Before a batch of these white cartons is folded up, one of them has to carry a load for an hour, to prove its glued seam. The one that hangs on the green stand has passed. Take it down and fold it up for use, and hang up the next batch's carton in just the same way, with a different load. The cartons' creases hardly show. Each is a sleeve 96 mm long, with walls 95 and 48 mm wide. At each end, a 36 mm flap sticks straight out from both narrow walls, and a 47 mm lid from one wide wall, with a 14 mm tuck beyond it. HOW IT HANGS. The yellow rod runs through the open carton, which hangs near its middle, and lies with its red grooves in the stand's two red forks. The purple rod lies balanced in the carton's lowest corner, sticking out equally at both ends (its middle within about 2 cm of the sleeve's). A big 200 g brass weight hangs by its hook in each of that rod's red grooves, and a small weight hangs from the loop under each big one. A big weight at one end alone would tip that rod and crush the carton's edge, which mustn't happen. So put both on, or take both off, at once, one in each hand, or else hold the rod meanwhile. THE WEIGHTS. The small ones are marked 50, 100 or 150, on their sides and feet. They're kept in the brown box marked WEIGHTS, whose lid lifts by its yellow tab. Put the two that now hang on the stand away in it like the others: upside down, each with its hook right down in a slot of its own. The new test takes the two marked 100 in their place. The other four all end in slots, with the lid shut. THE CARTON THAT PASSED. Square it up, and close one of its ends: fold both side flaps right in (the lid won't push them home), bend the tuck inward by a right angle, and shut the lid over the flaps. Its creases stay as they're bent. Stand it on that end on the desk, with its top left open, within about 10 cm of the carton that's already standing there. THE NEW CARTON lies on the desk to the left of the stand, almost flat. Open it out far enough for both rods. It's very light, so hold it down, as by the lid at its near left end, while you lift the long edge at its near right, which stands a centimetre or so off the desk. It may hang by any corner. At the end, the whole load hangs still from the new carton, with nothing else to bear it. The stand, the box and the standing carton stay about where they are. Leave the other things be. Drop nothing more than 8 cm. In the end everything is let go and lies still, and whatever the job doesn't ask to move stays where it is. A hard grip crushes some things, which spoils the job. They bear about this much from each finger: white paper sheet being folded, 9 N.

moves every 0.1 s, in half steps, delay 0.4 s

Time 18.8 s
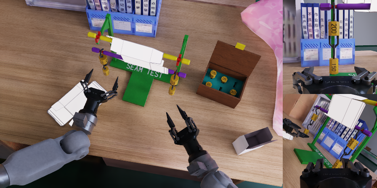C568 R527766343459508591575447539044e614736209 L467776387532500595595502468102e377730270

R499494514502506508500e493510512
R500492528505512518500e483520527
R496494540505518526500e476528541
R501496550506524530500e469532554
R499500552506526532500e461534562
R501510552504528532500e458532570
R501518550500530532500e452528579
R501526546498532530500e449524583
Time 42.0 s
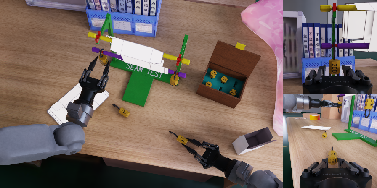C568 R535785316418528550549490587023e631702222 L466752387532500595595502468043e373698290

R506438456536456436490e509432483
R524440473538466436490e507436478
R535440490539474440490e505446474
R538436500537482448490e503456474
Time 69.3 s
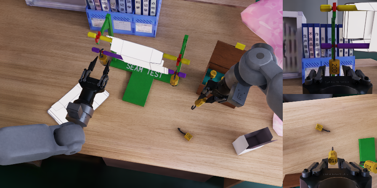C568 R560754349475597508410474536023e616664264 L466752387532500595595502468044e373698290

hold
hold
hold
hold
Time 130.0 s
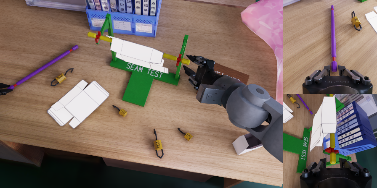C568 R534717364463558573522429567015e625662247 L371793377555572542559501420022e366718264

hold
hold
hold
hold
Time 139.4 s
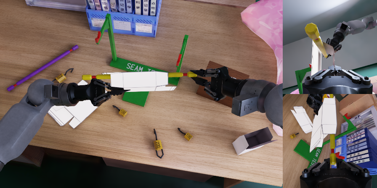C568 R537711350440557555498429571015e629655233 L494722344595471494503529404002e378733268

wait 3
R512500499 L490498501
R524500499 L480496501
R532502502 L474494503
R532500502 L474494503
R530500502 L474496501
R520498501 L482498501e500504492
R520498501 L482498501e500504492
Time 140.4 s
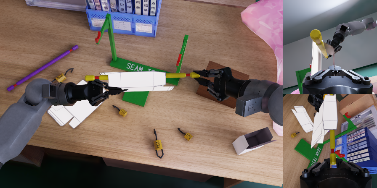C568 R540712350439557555498430571015e629655231 L491722345595471494503529404002e377732268

R526500501 L478496501
R532500502 L474496503
R532500502 L474496501
R530498500 L476498501
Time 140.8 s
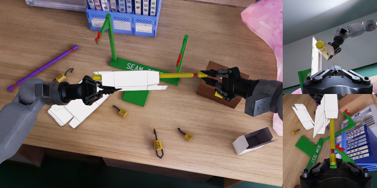C568 R545712350439557555498430571015e630657229 L487721344595471494503529404002e376731267

R522498501 L484498501
R520498501 L482498501
R524500501 L476498499
R532500502 L472498502
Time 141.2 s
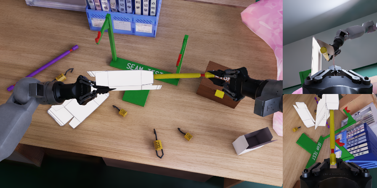C568 R551712350439558555498430571015e631658227 L482720345595471494503529404002e374730266

R532500502 L472498502
R532500502 L472498502
R520500501 L482498501
R522500501 L482498501
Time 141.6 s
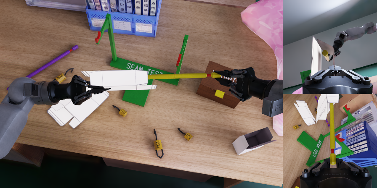C568 R556712350439557555498430571015e631659225 L478720345595471494503529404002e373728265

R524500499 L478496499
R530500502 L474498501
R526500503 L476498501
R522502501 L478498501
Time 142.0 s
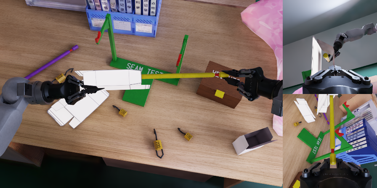C568 R561712350439557555498430571015e632660223 L474720344595471494503529404002e371726264

R520502501 L480498501
R516502501 L484498501
R516502501 L486498501
R514502499 L486498501
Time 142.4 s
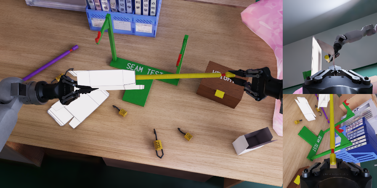C568 R566712350440557555498429571015e632661222 L469719345595471494503529404002e370725263

R514502499 L486498501
R512502499 L488498501
R512502499 L488498501
R510502499 L490498501
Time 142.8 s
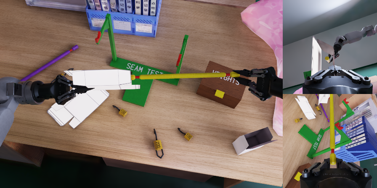C568 R569712351440557555498429571015e632661221 L466719345595471494503529404002e369724262

R510504499 L490498501
R510504499 L490498501
R512502499 L490500501
R510502499 L490500501
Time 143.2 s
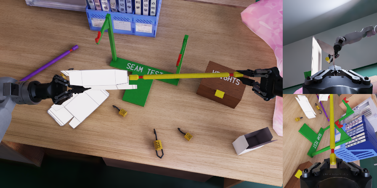C568 R571712350440557556498429571015e632661221 L464719345595471494503529404002e369724262

R510502499 L490498501
R510502499 L488498501
R510502499 L488498501
R510502499 L490498501
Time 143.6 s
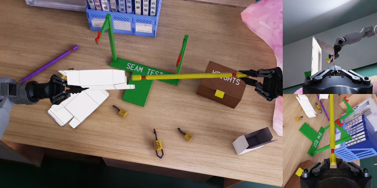C568 R573713350440557556498429571015e632662220 L463719344595471494503529404002e369723262

R508502500 L492498500
R504502500 L496498500
hold
hold
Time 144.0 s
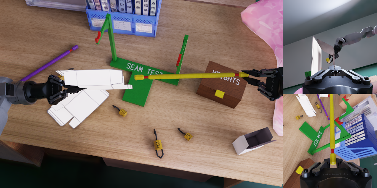C568 R575713350440557555498429571015e633662220 L461718344595471494503529404002e368723262

hold
L498502496490502499500e496494498
L497512488468508498500e486476499
L499526478442516499500e476456497
L495536474428518502500e472446498
L491538476432514502500e476448495
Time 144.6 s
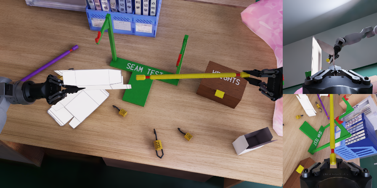C568 R576713350440557555498429571015e633662220 L460718345595470495503527404002e367720261

L493528484454508503500e484464497
L499514490482504501500e494486498
L502502496
hold
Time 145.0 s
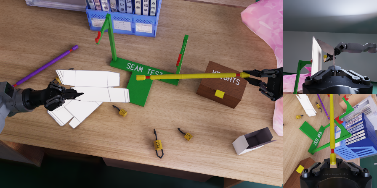C568 R576713350440557555498429571015e633662220 L458724341595468499493481402002e363714261

hold
hold
L504500498494502498500e502502504
L514508497476508493500e505506510
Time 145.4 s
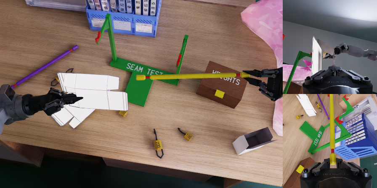C568 R576713350440557555498429571015e633662220 L458726339595468501492473404002e362710261

L528518496451514489500e509510518
L538530496433520486500e513514523
L544538494423524484500e516514527
L546542491419528485500e518514531
L543544488421528486500e518510531
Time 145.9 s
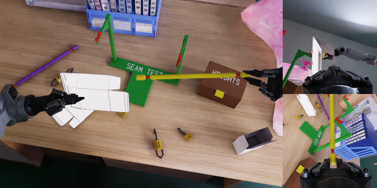C568 R576713350440557555498429571015e633662220 L461727339593464502485456411002e363711263

L539540490431526488500e516508529
L531534488445522491500e513506525
L518522493468514496500e509502518
L506510496488506499500e502500508
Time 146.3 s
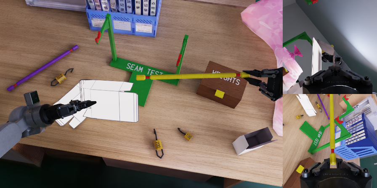C568 R576713350440557555498429571015e633662220 L470735337589456508464419454002e366714268

hold
hold
hold
hold
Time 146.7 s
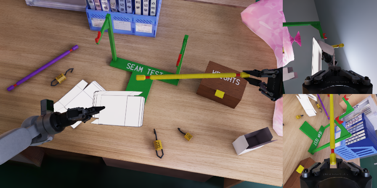C568 R576713350440557555498429571015e633662220 L474739335588454510456412481002e368715272

R488500505500502500490
R478498507500506500490
R468498508500506498490
R464494508500504498490
R465492510502504500490
R474492507
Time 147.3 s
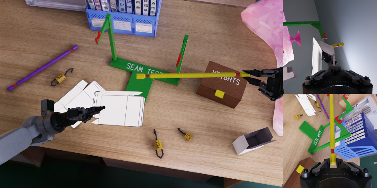C568 R575713351441558557500430571015e632662220 L474740335588454511456412482002e368715272

R474494507500504500490
R471492512500506500490
R463490510502504498490
R464492508502504498490
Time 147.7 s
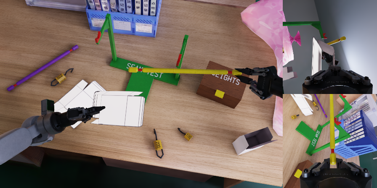C568 R569713352443558559502430571015e632661222 L474740335588454511456412482002e368715272

R464492508502504500490
R474492507
R474492507502504500490
R472494510500506500490
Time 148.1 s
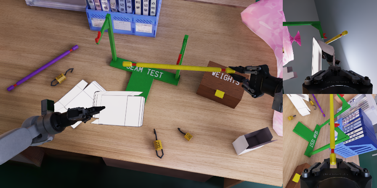C568 R564713354447558561505430571015e632660223 L474740335588454511456412482002e368715272

R462494506500504500490
R467492510502504498490
R464494508502504498490
R472494508
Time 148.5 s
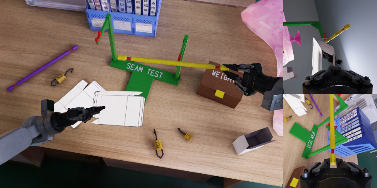C568 R560713356449558563509430571015e631658226 L474740335588454511456412482002e368715272

R472494506500504500490
R472494510500506500490
R464496508502504500490
R466496508502506500490
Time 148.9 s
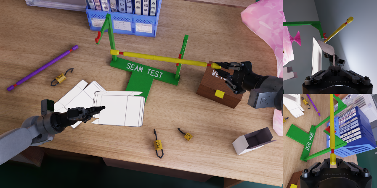C568 R554712358451558565510430570015e630656229 L474740335588454511456412482002e368715272

R466498506
R472496506500502500490
R474496507500504500490
R470496510500506500490
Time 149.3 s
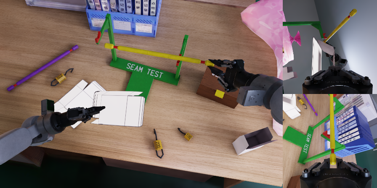C568 R550711360455558568515430570015e629655232 L474740335588454511456412482002e368715272

R464496508500504498490
R466496508502504498490
R470496508502504500490
R474498503
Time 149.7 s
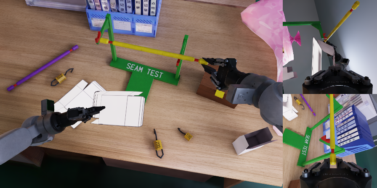C568 R545711361457558569518430569015e627653236 L474740335588454511456412482002e368715272

R476498505500502500490
R476500507500504500490
R476502505502504498490
R480500503
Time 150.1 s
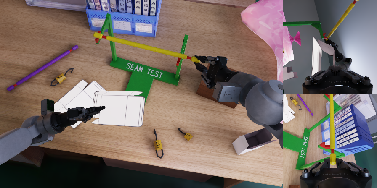C568 R540711363459558571520430569015e625651241 L474740335588454511456412482002e368715272

R480500501500502500490
R486500503e487478511
R488504501e488476507
R496504502
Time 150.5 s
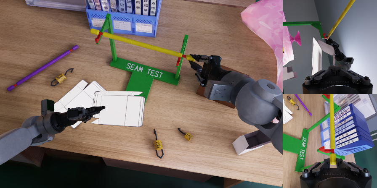C568 R536711364462558572521430568015e623650244 L474740335588454511456412482002e368715272

R498506502
R496506500
R496510500
R496510500e492486504
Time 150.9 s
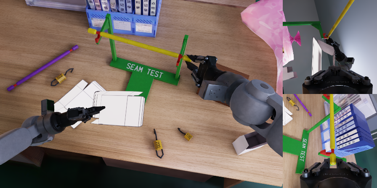C568 R535713364463558572522430568015e622648245 L474740335588454511456412482002e368715272

R496510500e490482505
R496506500
R496506500
R494506500
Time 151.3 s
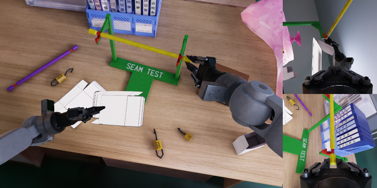C568 R535715364462558572523430568015e622648246 L474740335588454511456412482002e368715272

R496510500
R496506500
R496504500e492488502
Re492486502
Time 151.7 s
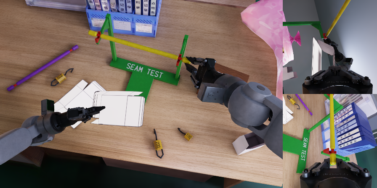C568 R535716364463558572523430568015e621646246 L474740335588454511456412482002e368715272

hold
hold
hold
hold
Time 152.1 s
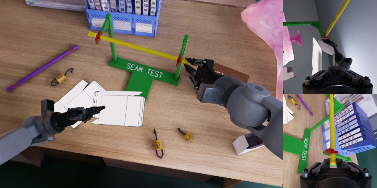C568 R534717364462558572522430568015e620646247 L474740335588454511456412482002e368715272

hold
R500498500500500500540
R500498500500500500540
R500500500500500500540
R500502500500500500540
R500500500500500500540
R500500500500500500537
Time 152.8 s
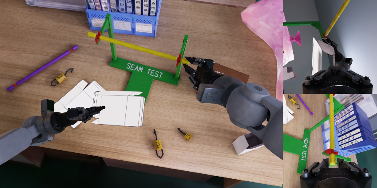C568 R534717364462558572522430568040e620645247 L474740335588454511456412482002e368715272

R500502500500500500521
R500500500500500500509
hold
hold
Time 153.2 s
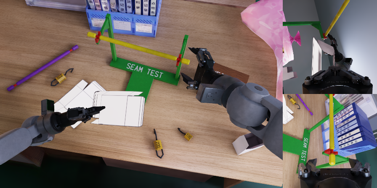C568 R534717364463558572522430568092e620645247 L474740335588454511456412482002e368715272

hold
hold
hold
hold
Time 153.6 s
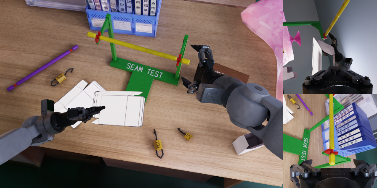C568 R534717364463558572522430568101e621646246 L474740335588454511456412482002e368715272

hold
hold
R483498485500490504500e508510492
R451490449501468512500e524530473
R439484419499454516500e538546456
R460488428501464512500e532540460
R488494469502486506500e515520479
R500500492
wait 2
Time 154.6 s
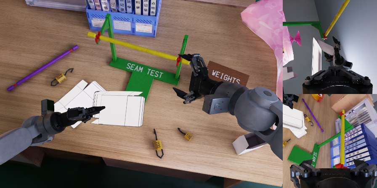C568 R524714352441554560509430571101e624650242 L474740335588454511456412482002e368715272

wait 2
R494506496498496502500e500506502
R477518485494486508500e503518512
R460536472489476515500e503536522
R454550459487470517500e504552528
R451556449487466519500e504560530
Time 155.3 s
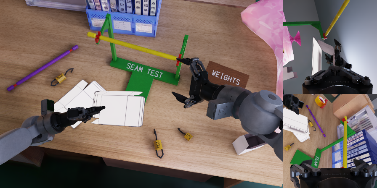C568 R522715350438553558508431572101e626654241 L474740335588454511456412482002e368715272

R457554442487464521500e502564530
R469550446489468519500e501562524
R480540457493476514500e499552518
R489526475495484510500e499532512
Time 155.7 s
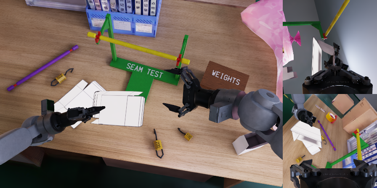C568 R513723341421548538500437578101e627662244 L474740335588454511456412482002e368715272

R496512492498494504500e498514508
R500502504
hold
hold
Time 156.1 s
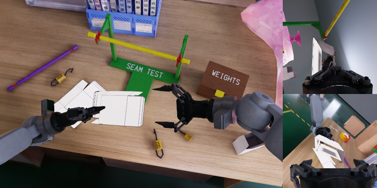C568 R508731330411540519491441580101e627671248 L474740335588454511456412482002e368715272

hold
R488504505498500498500
R478510507
R472510508498500498500
R484508505
R482506505
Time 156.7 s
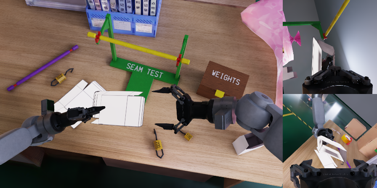C568 R507731331411541519491442581101e626672249 L474740335588454511456412482002e368715272

R478510507
R472514506
R476512505
R476512505
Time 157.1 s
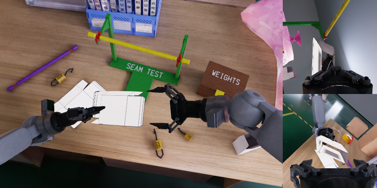C568 R503733332411542519490443581101e624672253 L474740335588454511456412482002e368715272

R476512507
R474514505
R474512507
R474512507
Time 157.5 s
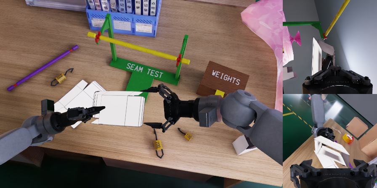C568 R498735333411542519490443581101e622673257 L474740335588454511456412482002e368715272

R474512507
R474514505
R476514505
R486512497484508503500
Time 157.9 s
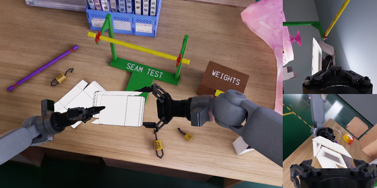C568 R493738334411542519490443581101e620674261 L474740335588454511456412482002e368715272

R495508488470514506500
R499508478466514508500
R503508478466516508500
R503510478464516508500
